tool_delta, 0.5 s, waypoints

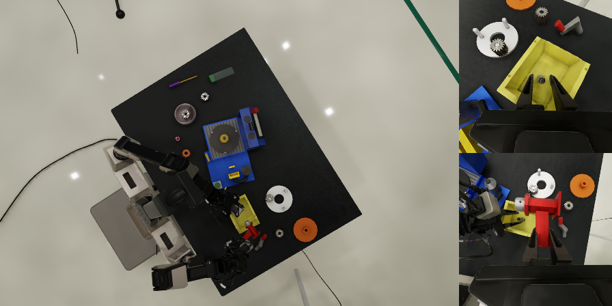R 64 1248 -310, 49 75 45, 67 2 -75, 22. L 51 1382 -207, 69 60 -41, -51 0 -86, 36. Camera 1459, 0 100 6, 100 0 0

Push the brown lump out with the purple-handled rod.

R500500500500500500478 L527492466504533495502
